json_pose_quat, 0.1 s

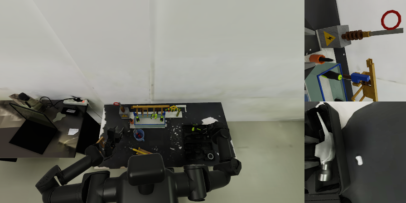R 367 -527 32, 7 23 -97, -97 25 -1, 32. L 393 208 201, 83 -26 -50, -30 -95 0, 45. Camera 44 -28 1300, 46 -3 -89, -6 -100 0
{"right": {"position": [0.367, -0.527, 0.032], "rotation": [0.098, -0.609, 0.784, 0.067], "gripper": 0.032}, "left": {"position": [0.393, 0.208, 0.201], "rotation": [0.076, 0.856, -0.131, 0.494], "gripper": 0.045}}

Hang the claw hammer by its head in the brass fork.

{"right": {"position": [0.368, -0.522, 0.031], "rotation": [0.076, -0.619, 0.781, 0.043]}, "left": {"gripper": 0.046}}
